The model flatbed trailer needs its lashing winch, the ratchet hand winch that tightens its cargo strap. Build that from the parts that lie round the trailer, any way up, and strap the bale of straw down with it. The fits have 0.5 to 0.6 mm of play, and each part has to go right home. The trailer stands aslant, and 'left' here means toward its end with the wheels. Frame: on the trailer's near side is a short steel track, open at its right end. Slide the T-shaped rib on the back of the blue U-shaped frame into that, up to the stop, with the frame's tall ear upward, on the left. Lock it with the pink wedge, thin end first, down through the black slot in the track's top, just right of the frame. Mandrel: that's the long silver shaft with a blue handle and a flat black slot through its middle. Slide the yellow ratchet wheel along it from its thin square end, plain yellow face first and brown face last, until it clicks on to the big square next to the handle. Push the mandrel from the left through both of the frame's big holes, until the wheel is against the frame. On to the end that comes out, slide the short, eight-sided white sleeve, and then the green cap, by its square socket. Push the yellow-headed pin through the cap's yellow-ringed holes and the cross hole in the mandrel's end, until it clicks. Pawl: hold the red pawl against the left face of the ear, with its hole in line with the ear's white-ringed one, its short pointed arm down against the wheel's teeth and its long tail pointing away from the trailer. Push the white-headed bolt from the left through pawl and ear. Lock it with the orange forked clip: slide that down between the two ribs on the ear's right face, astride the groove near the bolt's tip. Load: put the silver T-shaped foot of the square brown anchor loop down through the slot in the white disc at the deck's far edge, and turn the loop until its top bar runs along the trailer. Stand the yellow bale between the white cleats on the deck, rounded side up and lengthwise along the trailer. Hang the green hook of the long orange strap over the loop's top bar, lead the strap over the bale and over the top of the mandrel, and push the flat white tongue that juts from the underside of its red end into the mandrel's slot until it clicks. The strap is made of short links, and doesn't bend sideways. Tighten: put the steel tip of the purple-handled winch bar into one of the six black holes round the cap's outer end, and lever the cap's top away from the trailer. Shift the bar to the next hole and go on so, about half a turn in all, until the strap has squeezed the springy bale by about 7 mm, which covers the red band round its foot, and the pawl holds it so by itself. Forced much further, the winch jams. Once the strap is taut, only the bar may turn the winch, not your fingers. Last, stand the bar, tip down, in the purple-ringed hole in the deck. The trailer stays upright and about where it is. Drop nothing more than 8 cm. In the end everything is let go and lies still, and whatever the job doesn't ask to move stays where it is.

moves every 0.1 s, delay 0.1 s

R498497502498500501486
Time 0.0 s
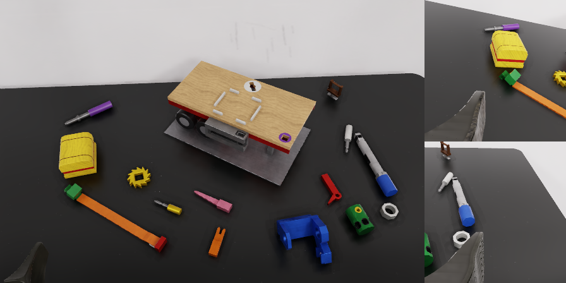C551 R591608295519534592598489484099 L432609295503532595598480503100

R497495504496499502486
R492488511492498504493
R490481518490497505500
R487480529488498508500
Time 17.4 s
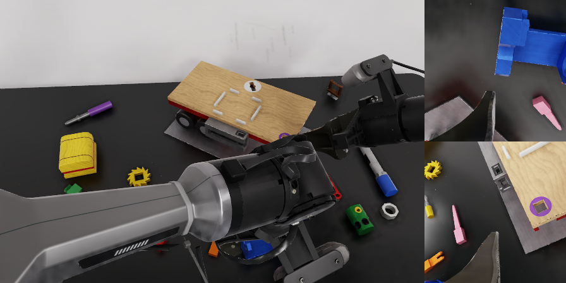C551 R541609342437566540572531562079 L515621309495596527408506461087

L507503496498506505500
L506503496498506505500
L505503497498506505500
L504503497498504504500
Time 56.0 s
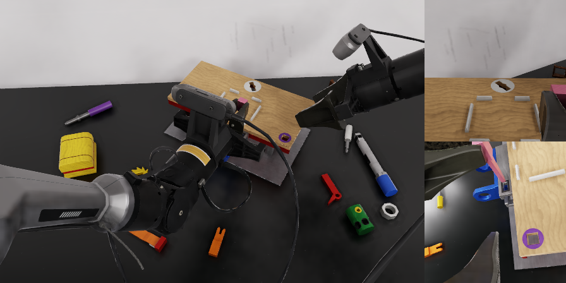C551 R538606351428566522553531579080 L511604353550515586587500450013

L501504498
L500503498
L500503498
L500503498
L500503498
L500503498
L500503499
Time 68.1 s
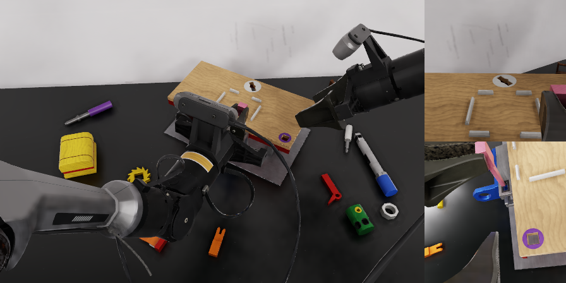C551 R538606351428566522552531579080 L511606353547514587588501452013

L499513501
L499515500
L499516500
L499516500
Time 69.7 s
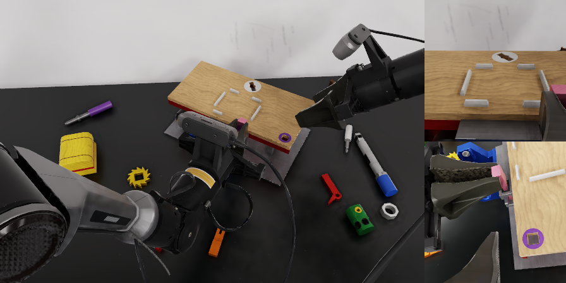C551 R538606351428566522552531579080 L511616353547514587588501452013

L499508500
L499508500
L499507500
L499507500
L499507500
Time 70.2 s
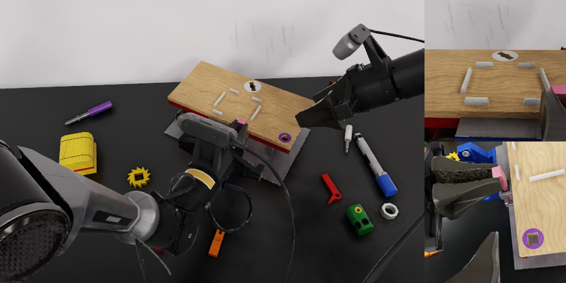C551 R538606351428566522552531579080 L511617353547513587588501452013

L499506500
L499505500
L499504500
L499504500
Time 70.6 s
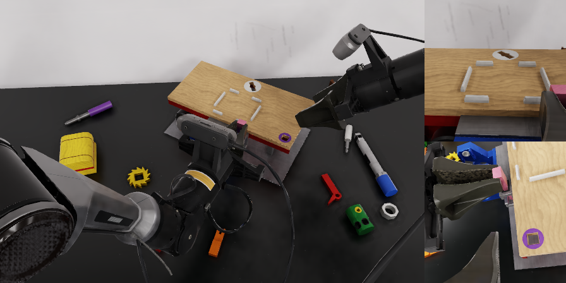C551 R538606351428566522552531579080 L511617353547513587588500452013

L499504500
L499504500
L500503500
L500503500
L500502500
L500502500
L500502500
L500502500
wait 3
L498512497496500503490
L497523495493501505490
L496533493490501507490
L495542491487501508490
L492555487483501511490
L489568483479501513490
L490566483479501513490
L491563484481501512490
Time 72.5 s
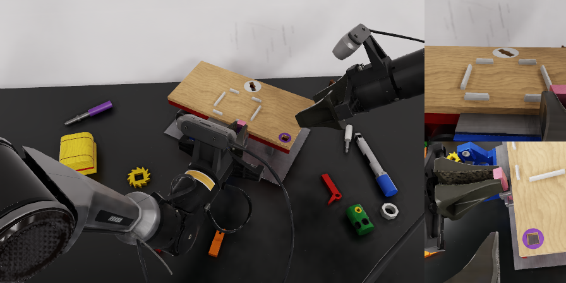C551 R538606351428566522552531579080 L511617353547514587588500452013

L491562484481501512490
L491562484481501512490
L493549488485501510490
L495537491489501507490
L497525495493501505490
L499514498497501503490
L500505499500501501490
L501496501502500499490
L500497501
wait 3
L498515497496501503490
L496530493491501506490
L495532492490501507490
L493544489486501509490
L491559486481501512490
L491561485481501512490
L489569481478502514490
L487578478475502515490
L487577478475502515490
L487575478475502515490
L487573478476502514490
L487573478476501514490
L487573478476501514490
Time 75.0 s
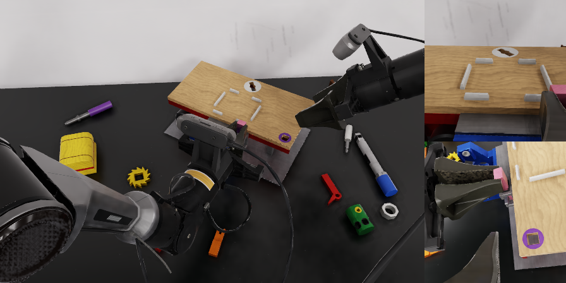C551 R538606351428566522552531579080 L511617354548514587588500452013

L487573478476501514490
L487572478476502514490
L488572478476502514490
L487572478476501514490
L487573479476501514490
L487573478476501514490
L487572478477501514490
L487572478477501514490
L500500500500500500490
hold
L498511498497500502490
L498512496496500503490
L498513496496500503490
L496528493492501505490
L495543489487501507490
L494556485483501509490
L494556485483501509490
L493567481478501510490
L492579477474502512490
L492577477474502512490
L492572478476502512490
L492571478476502512490
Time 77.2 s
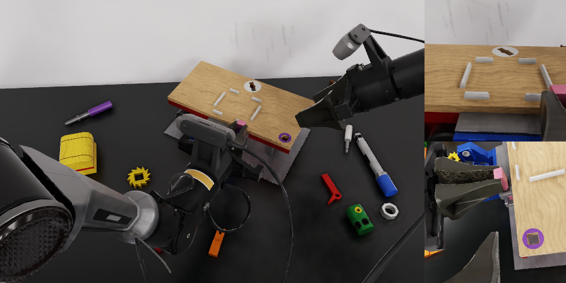C551 R538606351428566522552531579080 L511618354548514587588499452013

L492571478476502512490
L492571478476502512490
L492571478476502512490
L492571478476502512490
L492571477476502512490
L492571477476502512490
L492571478476502512490
L492571478476502512490
L492571478476502512490
L492571477476502512490
L500500500500500500490
hold
L499511497497500502490
L498512496496500502490
L498513496496500502490
L497528492491501504490
L496543489486501506490
L494556486482501508490
L494555486482501508490
L492566482478501510490
L490578477473501511490
L490577478474501511490
L491573479475501510490
L491570479475501510490
L491570479475501510490
L491570479475501510490
L491570479475501510490
L491570479475501510490
L491570479475501510490
L491570479475501510490
L491570479475500510490
L491570479475500510490
L491570479476501510490
L491570479476501510490
L500500500500500500490
hold
L499512497497500502490
L498512496496500502490
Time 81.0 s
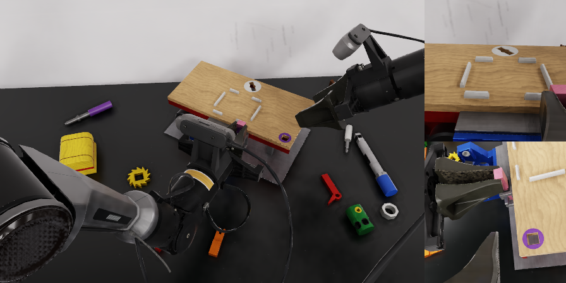C551 R538606351428566522552531579080 L511618354548514587588499452013

L498512496496500502490
L498512496496500502490
L498512496496500502514
L498512496496500502510
L498512496496500502507
L499501498
L499501498
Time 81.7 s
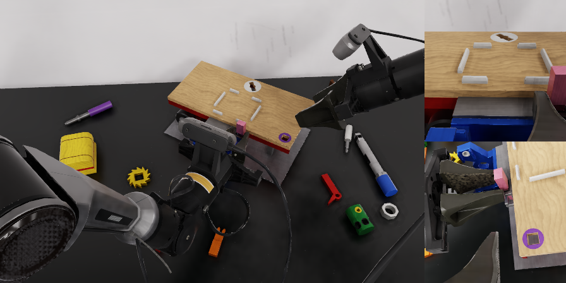C551 R538606351428566522552531579080 L511621353548518586587500451023

L498501498
R503502499499501499460 L497501495
R507503499498503497460 L495501492
R514508496495506493475 L491497486498499500500
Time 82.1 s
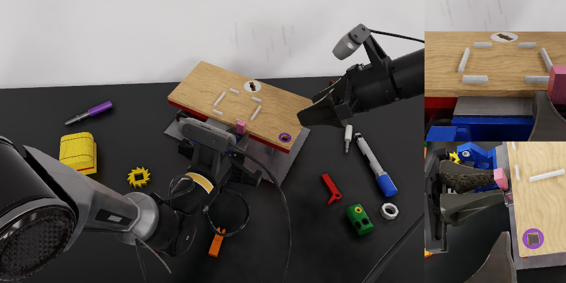C551 R538606351428566521553531579046 L510621352548518586587501451023

R521512494492509490494 L488493481498499500500
R526514492491512487500 L483485474496498503500
R529514491491513485500 L482473471496498505500
R524510493494511488500 L491462480
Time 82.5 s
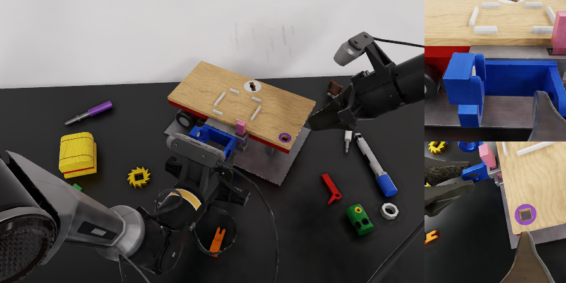C551 R544611348438576520563533570040 L503625343544533584588502453023

R522509494494510489500 L492461479500501501500
R522510494494510489500 L490464474497502502500
R522510494494510489500 L489466471496502503500
R524511493493511488500 L490469468496504502500
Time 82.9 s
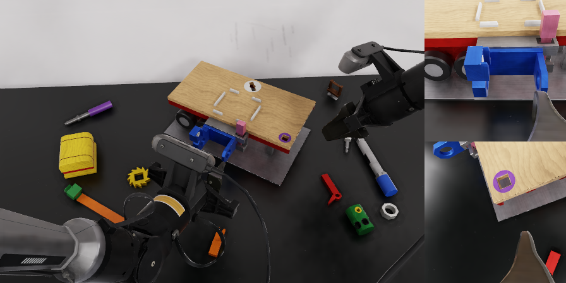C551 R550614345449584518573531560040 L498620334543542580587505451023

R526512492492511486500 L491472465495505501500
R521509493494509488500 L494475474497504500500
R523510492494510487500 L497477481499503498500
R526512491493511486500 L499478486501503497500
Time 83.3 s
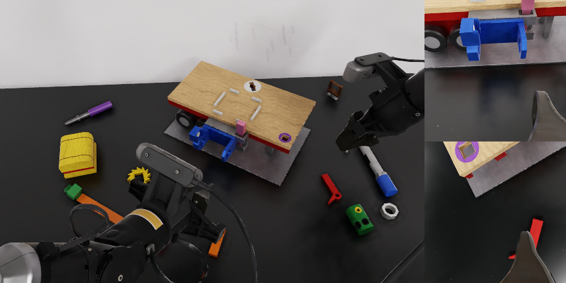C551 R557618342462591514582526550040 L494618323544553573584504446023

R530514490491513484500 L501478493503502496500
R533515490490514483500 L503479499505501496500
R531515489490514484500 L504479504506500496500
R528514490491512486500 L505478505506499495500
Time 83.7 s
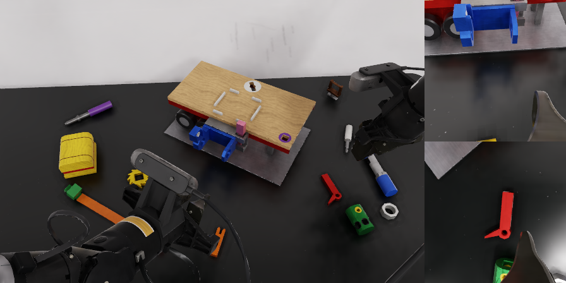C551 R566622339480598509592516535040 L493618320545555570583503444023

R523512491492510488500 L505478506506499495500
R519510493493508490500 L505478506507499495500
R516508495495506492500 L504480506506499496500
R513506496496505493500 L503485506505499497500
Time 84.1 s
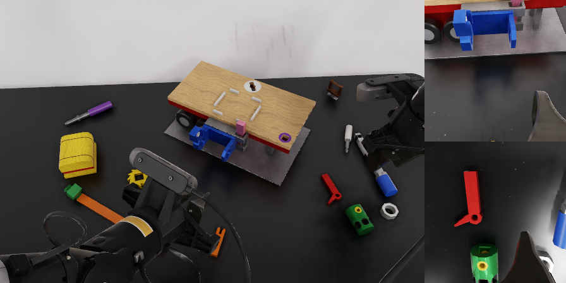C551 R572626336491600502596508525040 L494615320546553572583503445023

R511504498497504494500 L502490505503500498500
R511504498497504494500 L502495503
R510504498497503494500 L501498501
R511504498497503494500
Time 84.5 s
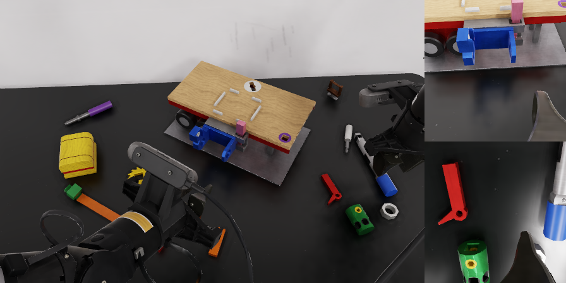C551 R574627335496600498598504521040 L494613321547550573584503445023

R508502499498503495500
R506501500499502497500
R504500501
R503500502
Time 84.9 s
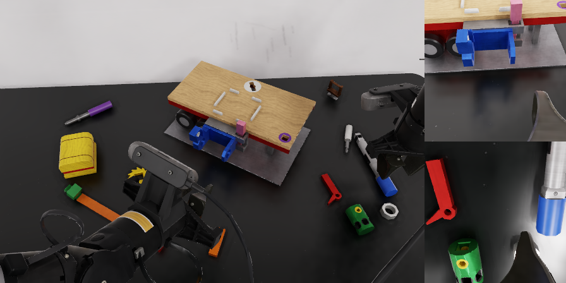C551 R576628334499600496598502519040 L495613321547550573583503445023

R503500502
R503499502
R502499501
hold
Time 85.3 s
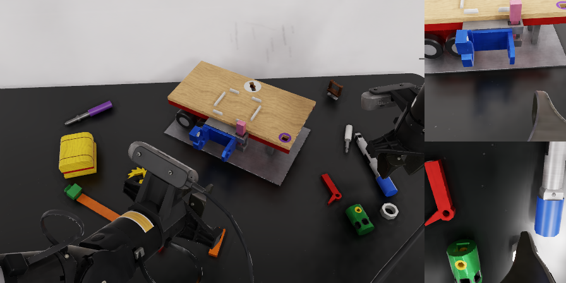C551 R576628335500600497598501519040 L495612321547550573583503445023

hold
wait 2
R501505500
R501509500
R502518499
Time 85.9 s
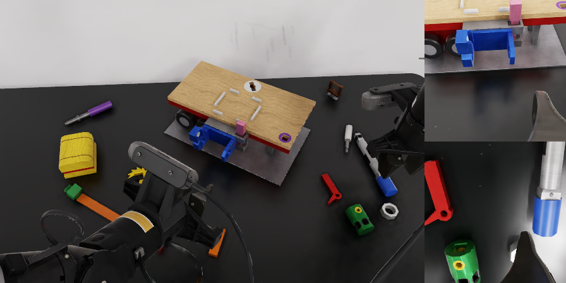C551 R577629335500600496598501518040 L495612321547550573583503445023

R503523497501500500500
R502523497
R502520498
R501517499
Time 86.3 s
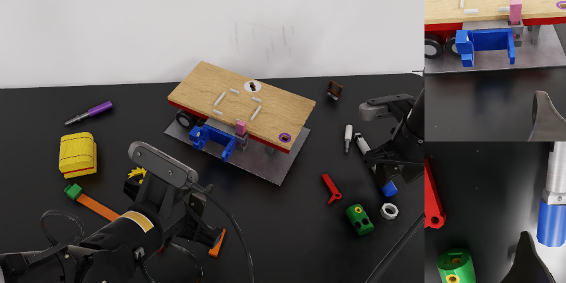C551 R577635334500600496598501518040 L495612321547550573583503445023

R501515500
R501514499
R500512499
R500512499
